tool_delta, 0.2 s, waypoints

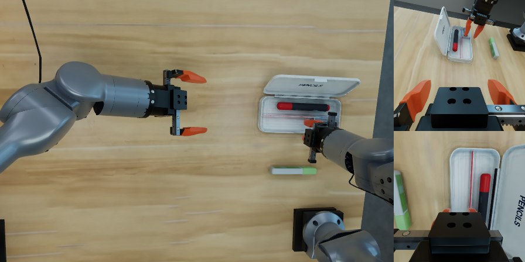R 335 684 -84, 0 99 11, 3 -11 99, 29. L 76 602 -21, 84 53 -10, -1 -17 -99, 90. Camera 734, 11 99 -12, 99 -11 0

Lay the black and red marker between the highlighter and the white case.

R495541506496499501501 L500500500500500500501
